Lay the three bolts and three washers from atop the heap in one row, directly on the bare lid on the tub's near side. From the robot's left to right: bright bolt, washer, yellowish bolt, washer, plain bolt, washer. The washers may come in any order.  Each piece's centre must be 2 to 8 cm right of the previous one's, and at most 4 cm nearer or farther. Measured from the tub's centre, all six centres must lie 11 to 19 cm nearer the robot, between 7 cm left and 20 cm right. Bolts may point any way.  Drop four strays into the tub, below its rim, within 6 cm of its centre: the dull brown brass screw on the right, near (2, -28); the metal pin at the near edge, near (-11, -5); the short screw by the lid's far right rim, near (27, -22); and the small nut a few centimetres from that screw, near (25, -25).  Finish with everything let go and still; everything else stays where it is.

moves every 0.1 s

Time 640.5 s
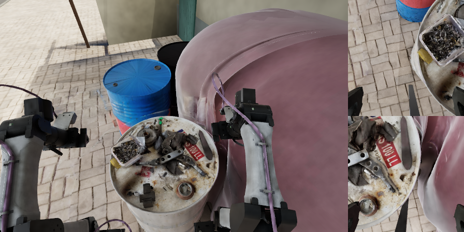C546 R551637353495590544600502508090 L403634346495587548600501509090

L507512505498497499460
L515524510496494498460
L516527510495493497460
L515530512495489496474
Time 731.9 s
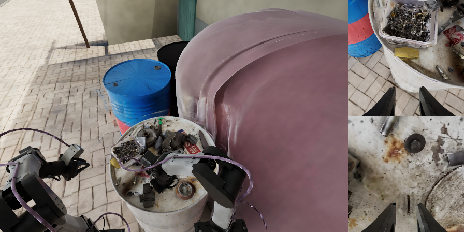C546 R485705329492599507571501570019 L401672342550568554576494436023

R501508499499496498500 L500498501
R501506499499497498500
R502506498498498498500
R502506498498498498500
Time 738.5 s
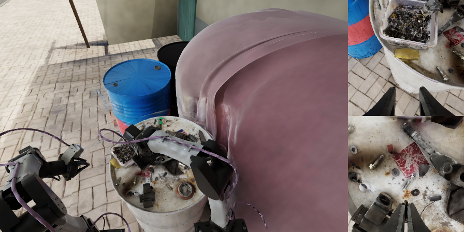C546 R465678345483597515571502571002 L401671343550567554576495436023

R467504533503500504500
R468505534503500504500
R466504534503500504500
R466505534503500504500
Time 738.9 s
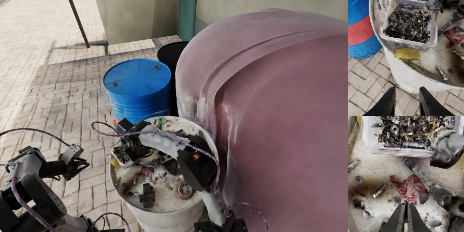C546 R454678355479596518571502570002 L401671343550567554576495436023

R467505533503500504500
R469508532502500503500
R470509532502500503500
R471510531
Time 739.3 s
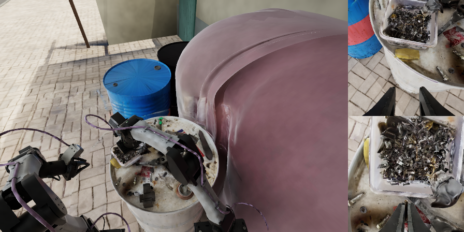C546 R442678366474594522571503570002 L401671343550567554576495436023

R475521527501500502500
R478532524501499502500
R484538519501499502500
R486540516502500503500
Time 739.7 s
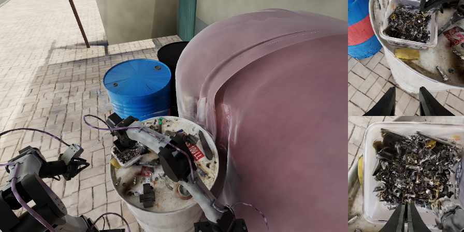C546 R436686371473594523571503570002 L401671343550567554576495436023

R488539514504500505500
R491534510503500505500
R493529508503500505500
R491514510504500505500
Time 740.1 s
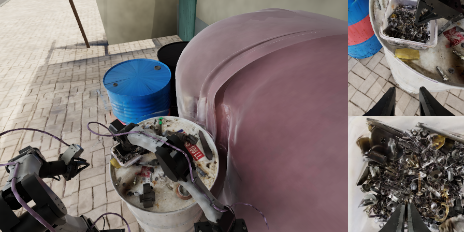C546 R436696372473593523571503570002 L401671343550567554576495436023

R492508509503500505500
R493504508502500504518
R495505506502500503518
R497505505501500502511
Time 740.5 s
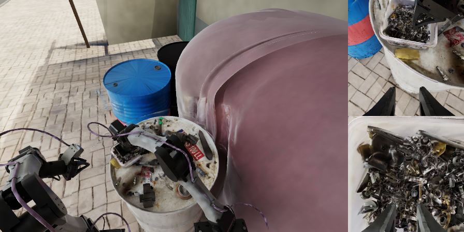C546 R434696373471592525571504570019 L401671343550567554576495436023

R497505505
R498487504500502502500
R498468504499505501500
R510453509499509501500
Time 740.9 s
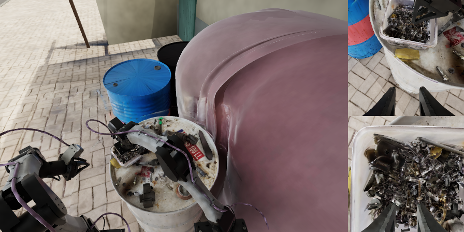C546 R433689374469592526572504569019 L401671343550567554576495436023

R524449513498512500500
R543476512495513496500
R552488514494513496500
R552492515496512497500
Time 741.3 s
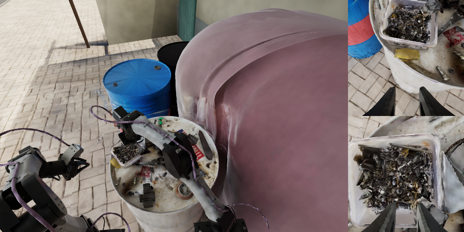C546 R444681379475593526580504560019 L401671343550567554576495436023

R535493509498508499500
R531493509500506500500
R532495511500507501500
R537495514500508501500
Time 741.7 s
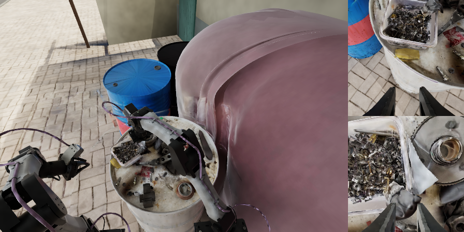C546 R456681381481595524584503554019 L401671343550567554576495436023

R527492515501506503500
R528491518502506503500
R529492516502506503500
R534494516501507503500
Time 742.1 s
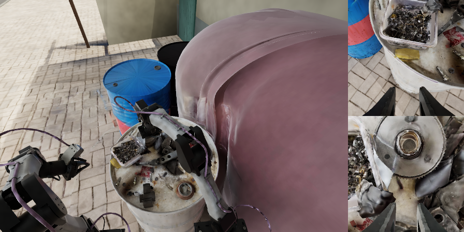C546 R467681386484596525589503546019 L401671343550567554576495436023

R524494512502505503500
R527493515502505503500
R528493515502505502500
R534494516501505502500
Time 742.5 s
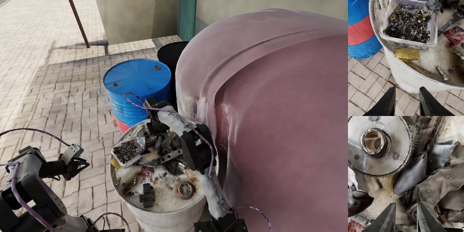C546 R477681391486596526592503539019 L401671343550567554576495436023

R526494513501504502500
R529495512501504502500
R530495511500504502500
R536496512500505501500
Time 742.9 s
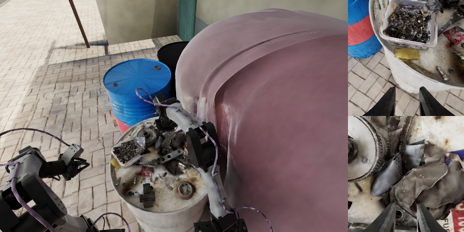C546 R488681396489596526595502532019 L401671343550567554576495436023

R527495510500504502500
R530495510500504501500
R530495510499504501500
R535495512499505501500
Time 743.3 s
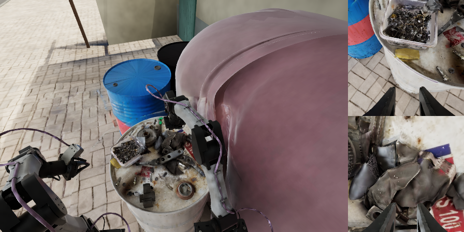C546 R499681399492596525597502525019 L401671343550567554576495436023

R526495510500504502500
R529497512500505501500
R530500512499504501500
R534500515499505501500
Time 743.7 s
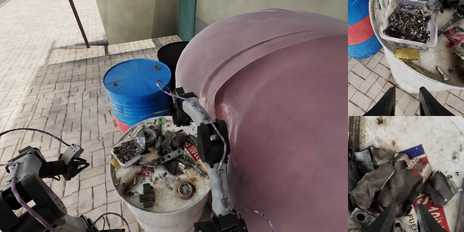C546 R510678403494596526598502518019 L401671343550567554576495436023

R526503513499504501500
R528510513497504501500
R529515512495504500500
R534516515495505500500
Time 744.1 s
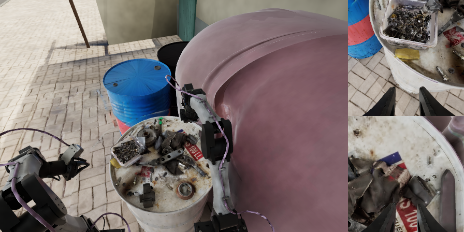C546 R520678408496596527599501511019 L401671343550567554576495436023

R526514511496504500500
R522523512496505500500
R516533514496505500500
R514540518496505500500
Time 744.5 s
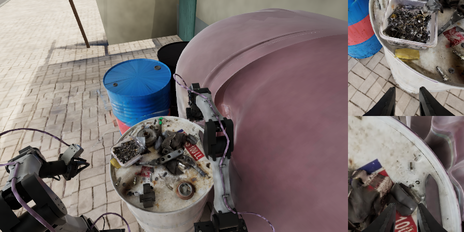C546 R528682413498597524600501505019 L401671343550567554576495436023

R510534514497505501500
R508530513499505501500
R504524514501505501500
R501524515501505501500
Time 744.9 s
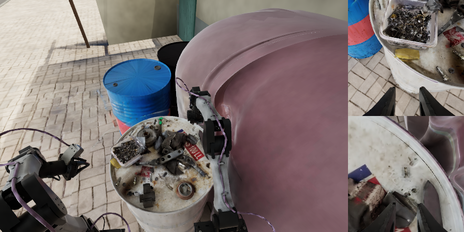C546 R530690415499598521600501501019 L401671343550567554576495436023

R500527514500504500500
R500525512500504500500
R500521511501504500500
R501517511502503500500
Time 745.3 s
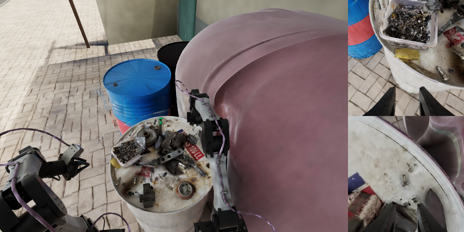C546 R530695416500598520600500499019 L401671343550567554576495436023

R500516511502503500500
R500517510501503500500
R500519510
R501517509
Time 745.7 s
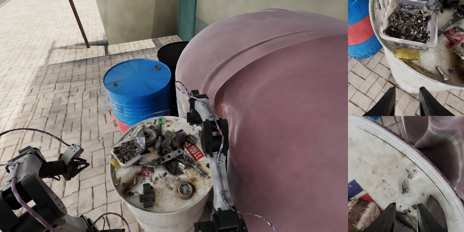C546 R530697418500598520600500497019 L401671343550567554576495436023

R501514507
R501511506
R500509506
R500509506
R500509506
R501510506
R500510505
R500510505
R500510505
R501510505
R501510505
R501510505
R500510505
R500510505
R500510505
R501510505
R501510505
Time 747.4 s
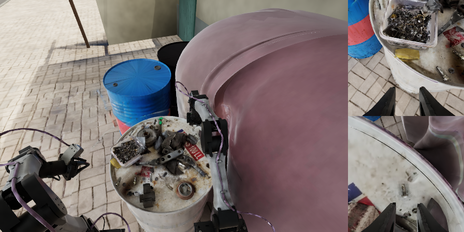C546 R530698418500598521600500496019 L401671343550567554576495436023

R500509504
R500507504
R500506504
R501507504
R500506504
R500507504
R500506504
R501507503
R499511504501498500500
R498514505501496500500
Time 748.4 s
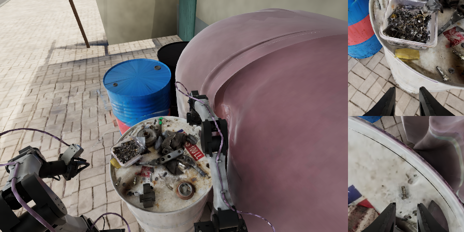C546 R530698419500598522600500496019 L401671343550567554576495436023

R497517504501495500500
R497520502500494500500
R496522501499493500500
R495520502500492500500
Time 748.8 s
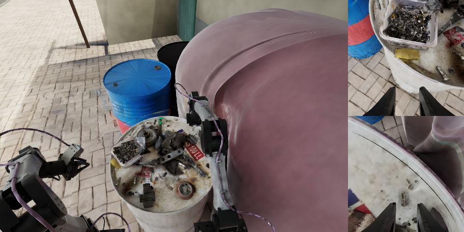C546 R530700420500597523600500500019 L401671343550567554576495436023

R495520502500492501500
R495519500499494501500
R496515500499495501500
R496513500499497501500
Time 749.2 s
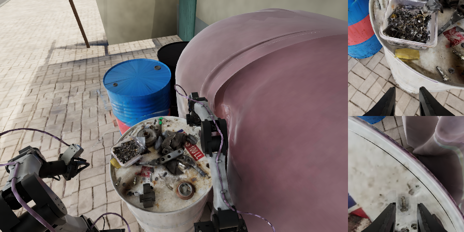C546 R529702421500597524600499504019 L401671343550567554576495436023

R496513499499497501500
R496514498498498501500
R496514498498498501500
R497513498498498501500
R496513498498498501500
R496513498498498501500
R496513498498498501500
R496513498498498501500
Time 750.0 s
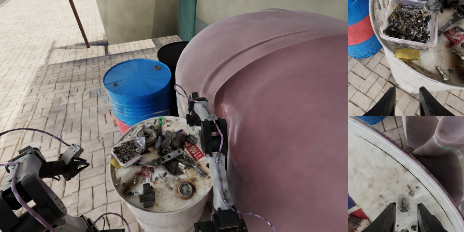C546 R529702421500597525600499504019 L401671343550567554576495436023

R496513498498498501500
R497512498
R497508498
R497504499
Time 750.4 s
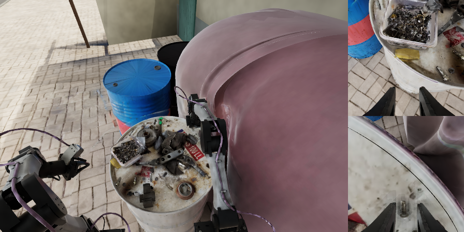C546 R529705421500597523600499505019 L401671343550567554576495436023

R498501499
R498501499
R498501499
R498500499
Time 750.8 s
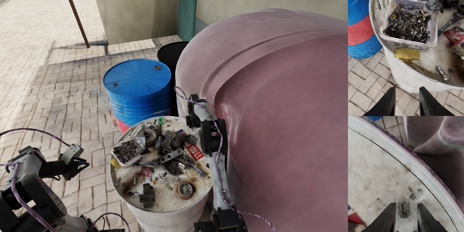C546 R529705421499597523600499506019 L401671343550567554576495436023

R498500500
R498500500
R498500500
R498500499
R498500499
R498500500
R498500499
hold
R497499497499499502500
R496499495498499503500
R496502494497499502500
R498505494497499501500
R499505494497500501500
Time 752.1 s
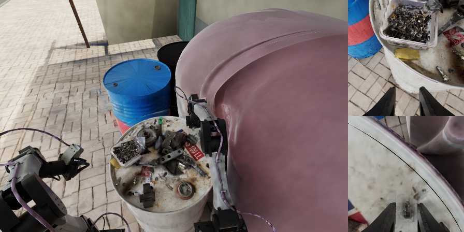C546 R528706421497597522600501506019 L401671343550567554576495436023

R499507494496500501500
R499510493496500500500
R500508493496500500500
R500507494497500500500
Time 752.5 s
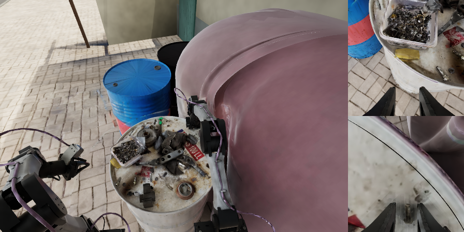C546 R528708420497598520600501506019 L401671343550567554576495436023

R500507494497500500500
R500506494497500500500
R500500500500500500500
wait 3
R500500500500500500495
R500500500500500500495
R500500500500500500494
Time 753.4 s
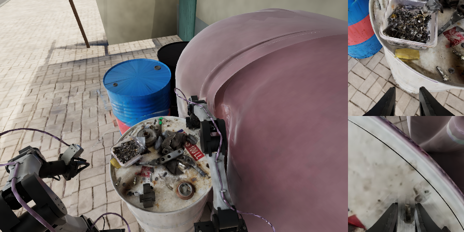C546 R528708420497598520600501506015 L401671343550567554576495436023

R500500500500500500494
R500500500500500500495
R500500500500500500495
R500500500500500500495
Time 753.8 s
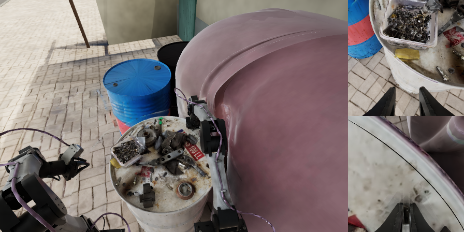C546 R528708420497598520600501506005 L401671343550567554576495436023

R500500500500500500495
hold
hold
hold
R500500500500500500507
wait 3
R501480494501498500504
R501459487501495501500
R500438480502492501500
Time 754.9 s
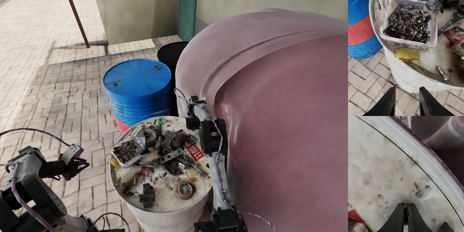C546 R528707418497598519600501509004 L401671343550567554576495436023

R498418477504490502500
R499427485505492502500
R488443483505493502500
R477462480502493502500
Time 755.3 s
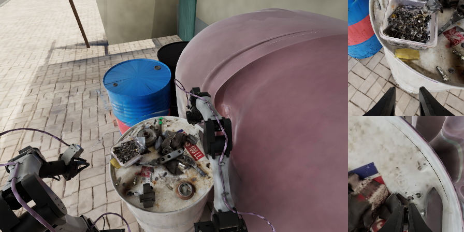C546 R527689414494597523599502516004 L401671343550567554576495436023

R467470475501492502500
R458472477502491502500
R456473479504492502500
R457475483505493503500
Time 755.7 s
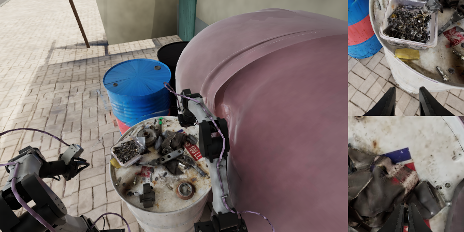C546 R514687407491598520596503527004 L401671343550567554576495436023

R471478489505496503500
R471479492506497503500
R468479491506497503500
R462478489507496503500
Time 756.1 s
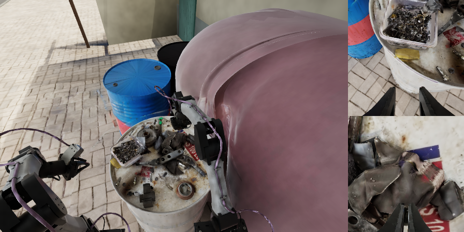C546 R504688402489597520594504534004 L401671343550567554576495436023

R468477492507497503500
R468476492507498503500
R469477492507498503500
R464477490507497504500
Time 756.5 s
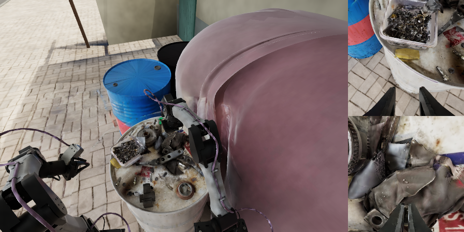C546 R492687398486597520592504540004 L401671343550567554576495436023

R471478492506498503500
R469477492506498503500
R468477492506498503500
R463477491507497504500
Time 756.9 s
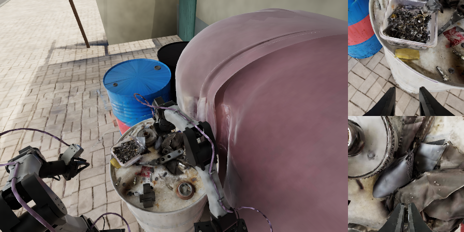C546 R481687393484597520589505546004 L401671343550567554576495436023

R469477495507498504500
R468478496507498504500
R467478497507498504500
R461479496508497504500
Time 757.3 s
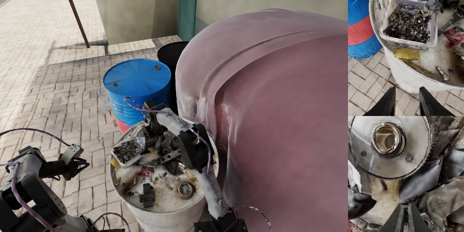C546 R471685389481596522586506551004 L401671343550567554576495436023

R468482497506498503500
R467488496505498502500
R467493496504498502500
R464495493504498501500
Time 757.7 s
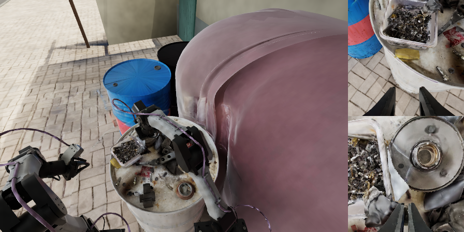C546 R459683386477594524582506557004 L401671343550567554576495436023

R472495493503498501500
R470493492503498501500
R469492493503498501500
R464492493503498501500
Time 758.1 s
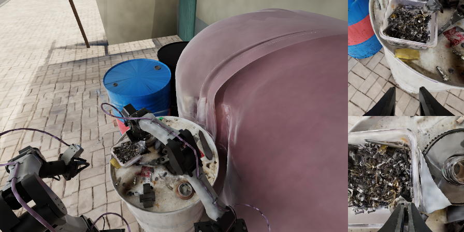C546 R447683383474593525579506562004 L401671343550567554576495436023

R473494492
R476504489502498500500
R478513490502497500500
R475518493502497500500
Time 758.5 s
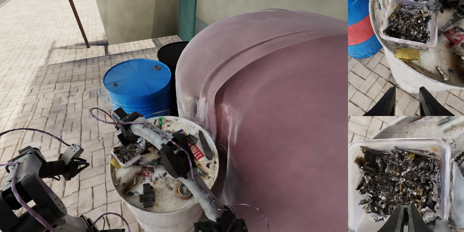C546 R438685378472593524575506566004 L401671343550567554576495436023

R479530496503496501500
R485535499503495501500
R493526504504497502500
R494514509505499504500
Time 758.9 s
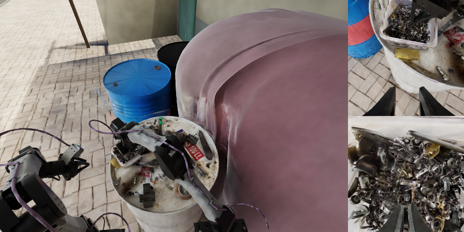C546 R435698375473594522572505569004 L401671343550567554576495436023

R493503510505500505500
R495498508504500504500
R496494507504500503514
R497494506503500502514
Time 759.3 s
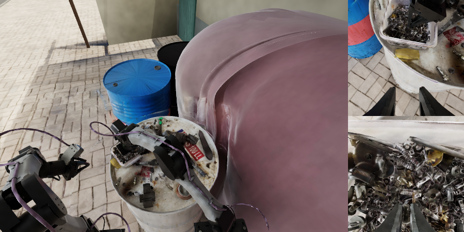C546 R434700376471593524571505570012 L401671343550567554576495436023

R499494505502500502510
R499494504
R500475504501503501500
R500457505500506500500
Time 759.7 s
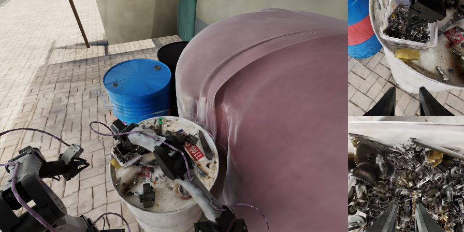C546 R433698376471593524571505570017 L401671343550567554576495436023

R513442508499511500500
R528439509497515499500
R548463506494516496500
R558476509494516495500
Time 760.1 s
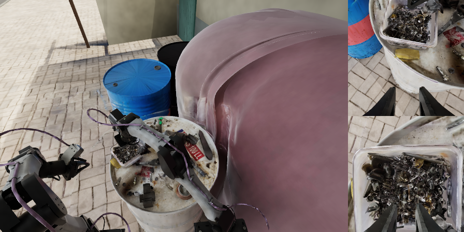C546 R437686379473593524577507563017 L401671343550567554576495436023

R561481512496516496500
R543478510499512499500
R537475510501511501500
R537475511502511502500
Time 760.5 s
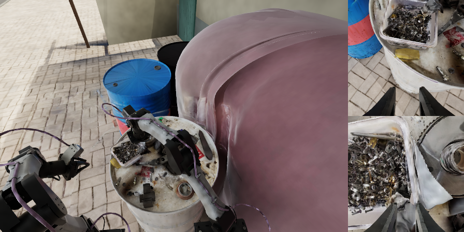C546 R452687382480596520584506553017 L401671343550567554576495436023

R543477511501512502500
R532475513503510503500
R533474516503510503500
R535476515503510503500
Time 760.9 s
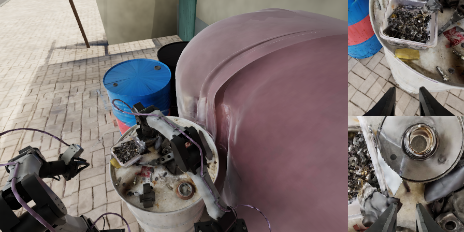C546 R463686385484597520589506546017 L401671343550567554576495436023

R541478513501511502500
R532478510502509502500
R534477512502510502500
R537479509502510502500
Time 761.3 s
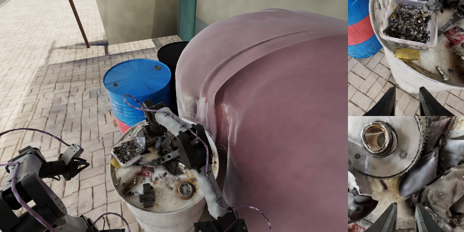C546 R474686389487597520592505538017 L401671343550567554576495436023

R543480509501511501500
R533479507502509502500
R534478510502509502500
R537480508501509501500
